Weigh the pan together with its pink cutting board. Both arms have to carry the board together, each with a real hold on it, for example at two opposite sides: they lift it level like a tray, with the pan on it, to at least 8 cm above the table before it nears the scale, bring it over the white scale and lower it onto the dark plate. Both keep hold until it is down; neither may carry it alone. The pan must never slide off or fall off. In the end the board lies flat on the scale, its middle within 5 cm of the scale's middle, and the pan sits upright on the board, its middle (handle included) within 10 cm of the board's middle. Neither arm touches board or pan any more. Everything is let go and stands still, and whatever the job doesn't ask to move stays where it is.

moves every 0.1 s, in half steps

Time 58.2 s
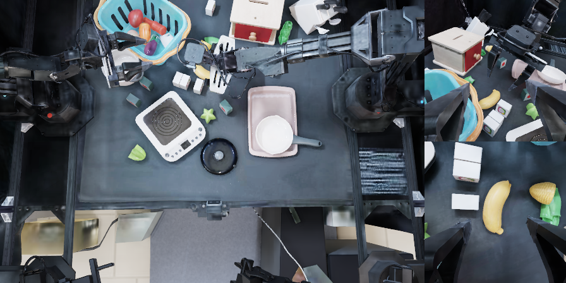C580 R496739348461588527522480595062 L459703345595516526528483406063

R512498494496506502470 L510504496494502504469
R524494491492512502470 L520506491486502508469
R541484481484522506482 L538510485476504513482
R551472474480528509500 L553508478467506517500
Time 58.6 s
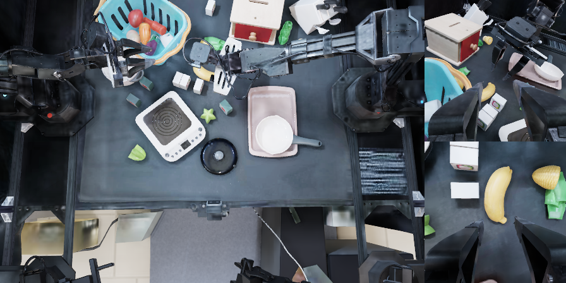C580 R501740346464590525530486594033 L463706344594525523530473409033

R559470470478532509500 L561512474465506521500
R561474470476532507500 L563508472467506521500
R563478468476532507500 L563510472465504521500
R565482470476534505500 L563506472465502521500
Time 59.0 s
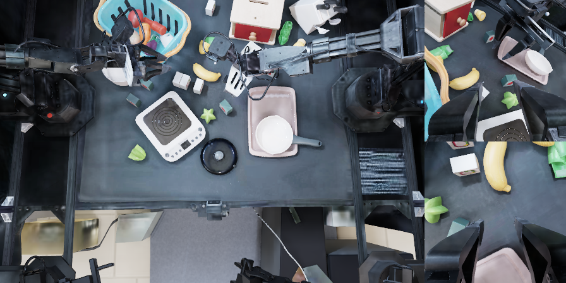C580 R512737341465592519549500587033 L472711340589543515535457417033

R567486470478534505500 L561508472467500521500
R565488470478532505500 L561506472467498519500
R565492470478532503500 L561506472469496519500
R565494470478532503500 L563504472471496521500
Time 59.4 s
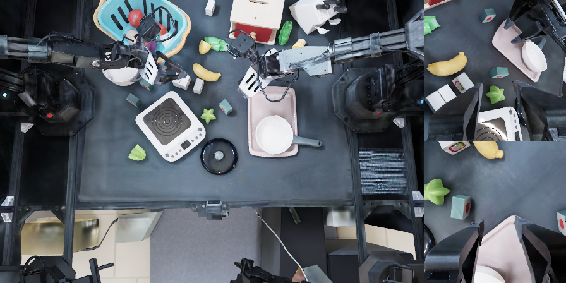C580 R524736336467593513566513574033 L482716336581558507545445430033

R567498470478532501500 L561506470473496521500
R565502470478532501500 L561504472475494521500
R565504470478532499500 L561504472475492519500
R565508470478532499500 L561504472477492519500
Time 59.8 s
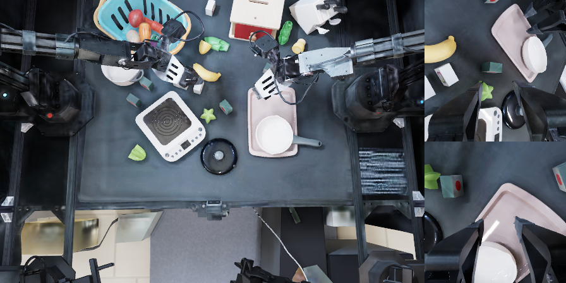C580 R536736330468595507579522556033 L491721332570571500559442444033

R565510470478530497500 L559504472477490519500
R567514470478530495500 L559504472477490519500
R565516470478530495500 L561502472479488519500
R567520470478530493500 L559502472481488519500
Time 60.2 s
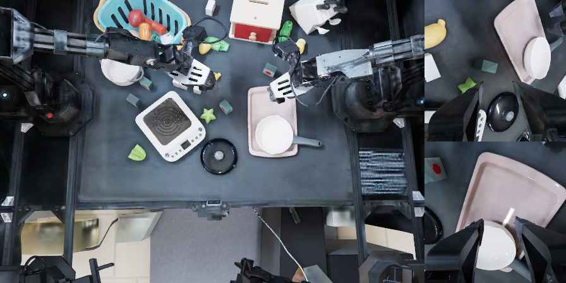C580 R547738325471596499589527537033 L501726329559581495573445459033

R567520470478532493500 L561500472481486517500
R567522472480532491500 L559502470483486517500
R565526472480530491500 L559502472485486518500
R565528472480530489500 L559502472485486518500
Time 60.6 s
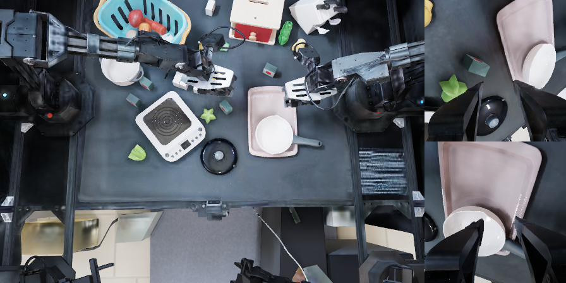C580 R558741320473596492595527514033 L510732325546588491584453474033

R555526478484524490500 L559500472488484516500
R545522481488518490500 L559500474488482516500
R526514489492510494500 L539486479494490508500
R514510496496504496500 L537484481496490506500
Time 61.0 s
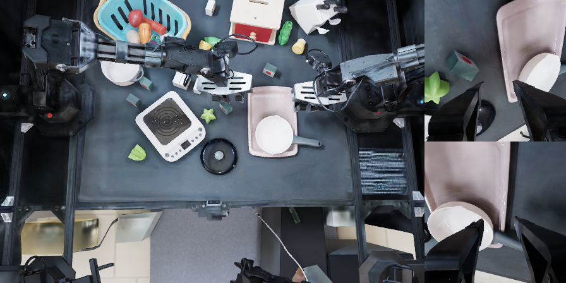C580 R564744317476596488597525503033 L517737322536592489592462487033

R506506500 L537484481494490504500
R504506502 L539486481494490504500
R504506502 L526478485498494500500
R504506502 L524474487498496500500
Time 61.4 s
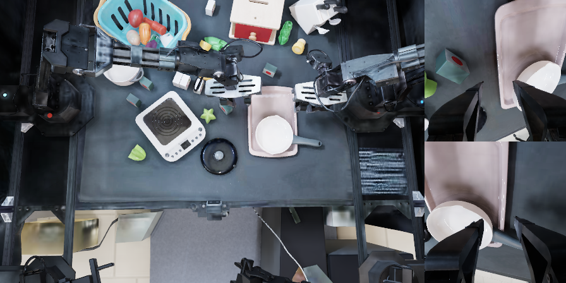C580 R565744317476596488597525503033 L521740320531594489595468495033

R504506502 L524472485498496498500
R504506502 L522474485498496498500
R504506502 L522472485498496498500
R504506502 L522470485498496498500
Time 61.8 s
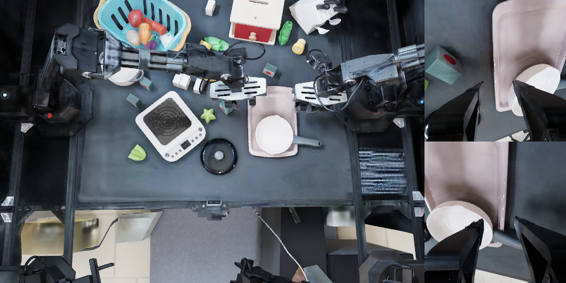C580 R565744317476596488597525503033 L524742319528595488596471500033

R504506502 L522472487500496498500
R502504502 L520472489500496498500
L516468489
R502504502 L512462492500502492500
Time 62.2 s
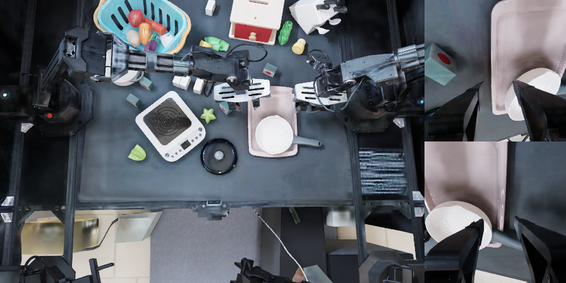C580 R565744317476596488597524503033 L525744318526596489597474503033

L510460492500502492500
L508460494500502492500
L508460492500502492500
L508460494500502492500
L508462492500502492500
L508460492500502492500
L508462492500502492500
L508460492500502492500
L508460492500502492500
L508460492500502492500
L508460492500502492500
L508460492500502492500
L508462492500502492500
L508462494500502492500
L506464494500502492500
L506464494500502492500
L506464492500502492500
L504464494500502494500
L506462494500502494500
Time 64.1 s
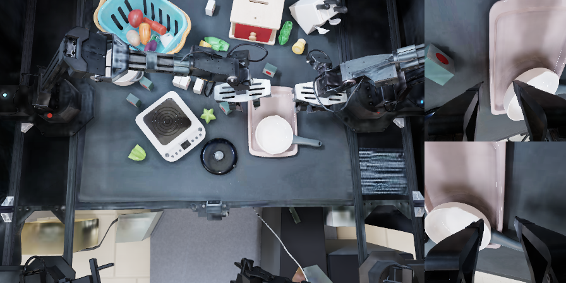C580 R565744317477596488597524503033 L526743318526596489596474503033

L506464494500502494500
L506464492500502492500
L506466492500502492500
L506466494500502492500
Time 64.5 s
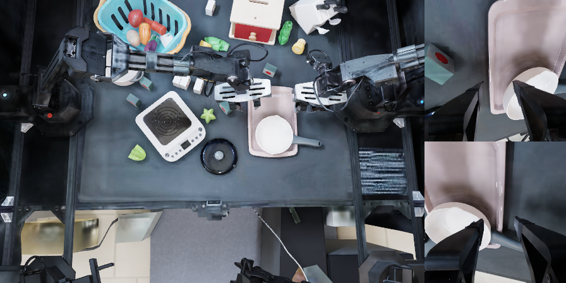C580 R565744317477596488597524503033 L526743318527596489596473503033

L504466492500502494500
L504466494500502494500
R498506500 L506472492500502494500
R494510500 L508476492500504494500
R496512500 L508480492500504494500
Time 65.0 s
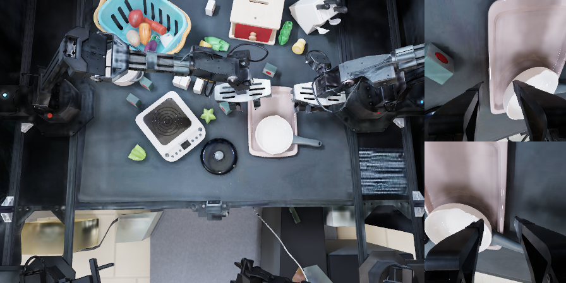C580 R565745317477596488597524503033 L526743318527596488596473502033

R498514500 L508484490500504494500
R496516502500502498500 L508490490500504494500
R496512500 L508488490500504494500
R498514502 L506490492500504494500
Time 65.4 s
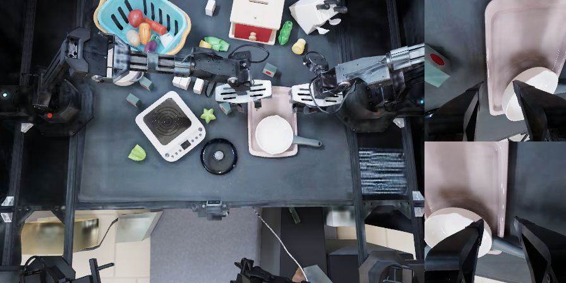C580 R564748317477597488597523502033 L527744318528595488596472502033

R496514500 L506494492502506496500
R498512502500502502500 L504494492502506496500
R498514502 L504496490
R498516500 L504494492
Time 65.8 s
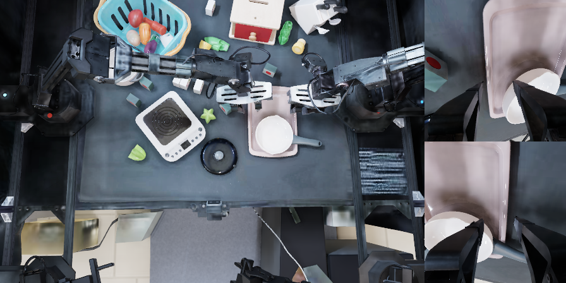C580 R563750317477597488597524502033 L528746317528595488596472500033

R498512500 L502496492
R500514500 L502498492500504498500
R500516500500502498500 L500500492
R500514500 L502496492
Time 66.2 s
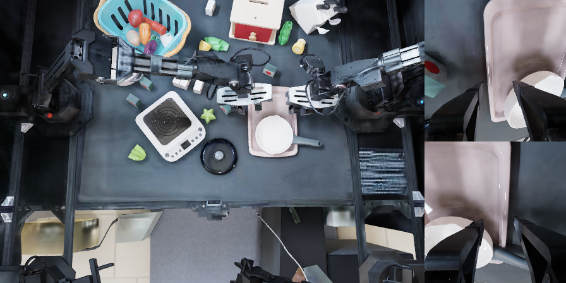C580 R563752317477597489597523501033 L528748317528595488596472500033

R498512500 L502494492
R500514500 L502496494
R500512500 L500496494
R502514500 L500498494
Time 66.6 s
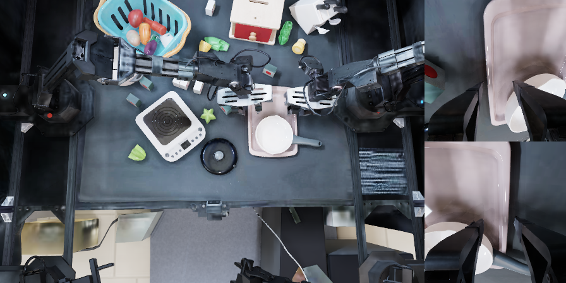C580 R562754317477597489597523501033 L528750317528595488596472500033

R502516500 L500502494
R502514498 L500498492
R502514498 L498498490
R504516500 L498502494
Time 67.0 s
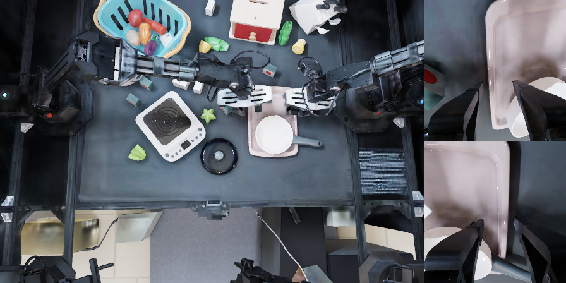C580 R562757317477597489597523501033 L529752317528595488596472500033

R502514500 L500498492
R502512500 L498498492
R500500500 L500500500500500500500
R500500500 L500500500
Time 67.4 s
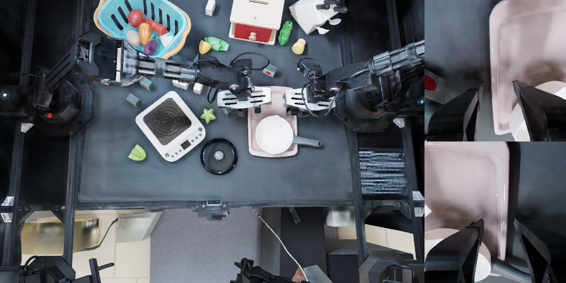C580 R562758317477597489597523501033 L528755317527595488596472500033

L502494500
L504484498
L504482498
L504482498
R504500500 L504486498
R510500500 L502492498
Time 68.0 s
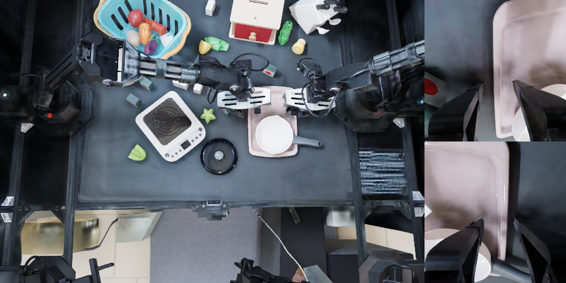C580 R562758317477597489597523501033 L528756317527595488596473500033

R510500500 L502492496
R508502498500500500468 L498496498500502498467
R504506498500500500468 L498500500500502498467
R504504498500500500482 L498494498500502498481
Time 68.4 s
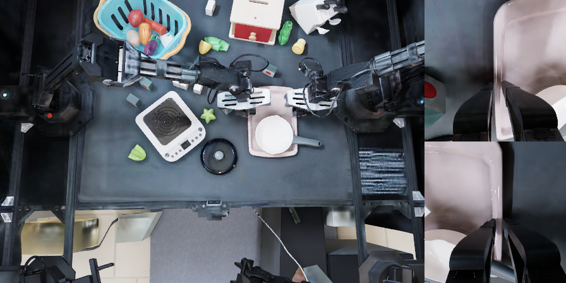C580 R563758317478597489597522501006 L528757317527595487596472500005

L500492498500500498495
L500492500502500498495
L500492498502500498495
L500492500
L500490502
L500492500
L500490500
L500490500
L500490500
R498492498 L504460498
R498482498 L506432498
R498480498 L506428498
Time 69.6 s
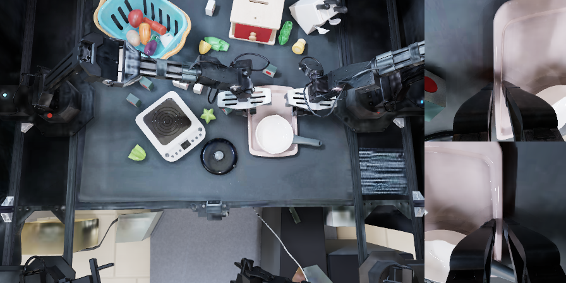C580 R563757317477597489597523501005 L528755317526596488597474500005

R496468498 L506420500
R496458498 L506412498500502492495
R494444498 L502400498500502492495
R490434498 L500390498500502492495
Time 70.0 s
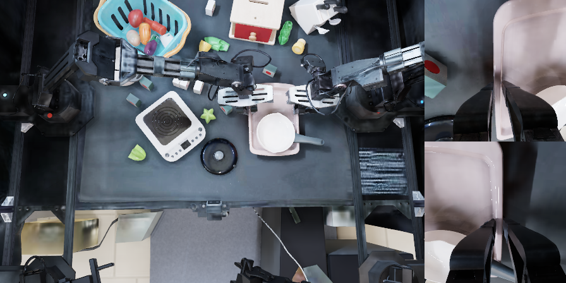C580 R563750317478597489597523501005 L528748317525596488597475500005

R486428498 L494384498500500492495
R482426497 L490382498500500492495
R474428497 L482386497500500492495
R468430497 L476388499500500492495
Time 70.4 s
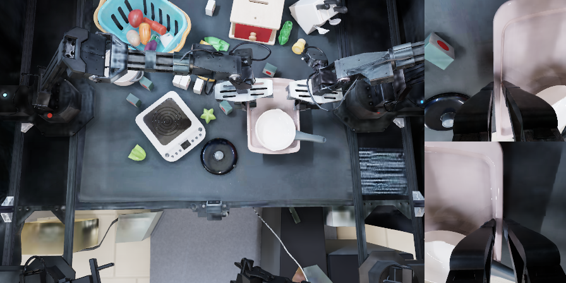C580 R560738317478597489598522501005 L525736316524596487597476500005

R468442497 L476402499500500490495
R470456499 L478414497500500490495
R478472499 L486432498500500490495
R486486500 L494446502500500492495
